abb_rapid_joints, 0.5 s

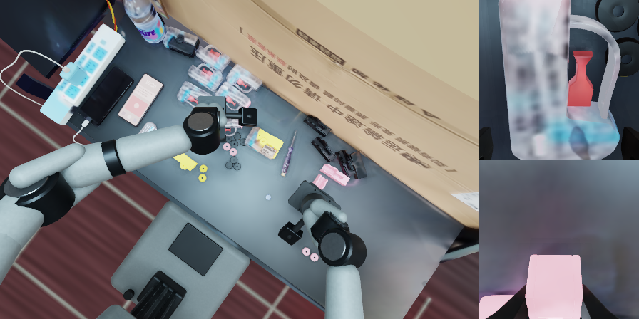R joints -53 35 -60 -77 -72 -43 -42, 521 -156 58, 28 1 -96, 1 100 2, 22. L joints -46 18 -51 -70 -9 68 -57, 523 154 34, 1 0 -100, -81 -59 -1, 66. Camera 441 -2 834, 6 6 -100, 59 -81 -1
T_ROB_R: MoveAbsJ [-53.1,35.5,-60.3,-76.6,-71.8,-43.5,-41.8], vmax, fine, tool0;
T_ROB_R: g_MoveTo 22.2;
T_ROB_L: MoveAbsJ [-46.4,17.9,-51.4,-69.8,-8.7,68.4,-57.1], vmax, fine, tool0;
T_ROB_L: g_MoveTo 66.1;

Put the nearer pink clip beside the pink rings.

T_ROB_R: MoveAbsJ [-55.5,61.6,-76.3,-109.5,-68.4,-28.5,-43.8], vmax, fine, tool0;
T_ROB_R: g_MoveTo 12.6;
T_ROB_L: MoveAbsJ [-45.5,17.1,-51.0,-68.5,-9.2,67.6,-56.7], vmax, fine, tool0;
T_ROB_L: g_MoveTo 66.6;
